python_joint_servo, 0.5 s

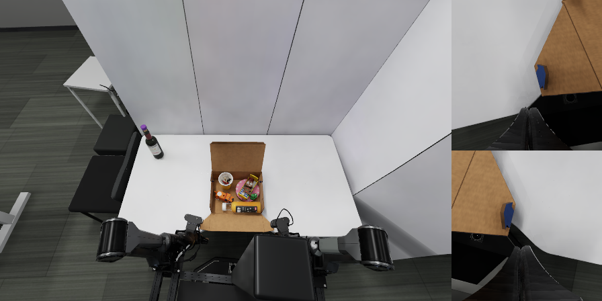R joints 80 80 -12 -45 27 105, 98 -174 36, 34 7 -94, 24 -97 2, 0. L joints -79 72 -6 48 28 -107, 96 204 40, 33 -7 -94, -23 -97 -1, 0. Camera -83 47 1022, 55 3 -84, 3 -100 -1
right.servo_j([1.404, 1.390, -0.201, -0.785, 0.475, 1.834])
right.gripper.move(0.000)
left.servo_j([-1.372, 1.249, -0.097, 0.838, 0.484, -1.868])
left.gripper.move(0.000)

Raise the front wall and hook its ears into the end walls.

right.servo_j([1.253, 1.390, -0.369, -0.616, 0.542, 1.503])
left.servo_j([-1.168, 1.244, -0.247, 0.665, 0.506, -1.473])
